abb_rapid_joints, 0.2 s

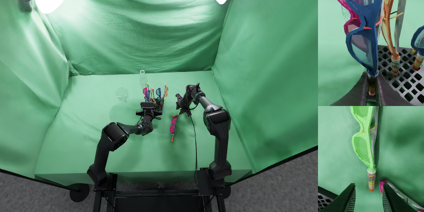R joints 13 120 -88 16 60 70, 394 -148 60, -2 25 -97, -90 -42 -9, 28. L joints -46 123 -60 -64 -45 31, 430 47 51, 88 -2 -48, -3 -100 0, 9. Camera -170 -18 1026, 53 0 -85, -2 -100 -2
T_ROB_R: MoveAbsJ [12.7,119.6,-87.6,16.4,60.4,69.8], vmax, fine, tool0;
T_ROB_R: g_MoveTo 27.6;
T_ROB_L: MoveAbsJ [-45.9,123.0,-60.2,-64.4,-44.6,31.5], vmax, fine, tool0;
T_ROB_L: g_MoveTo 9.3;

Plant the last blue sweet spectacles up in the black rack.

T_ROB_R: g_MoveTo 28.3;
T_ROB_L: MoveAbsJ [-45.2,123.4,-59.1,-64.2,-44.5,31.3], vmax, fine, tool0;
T_ROB_L: g_MoveTo 0.0;
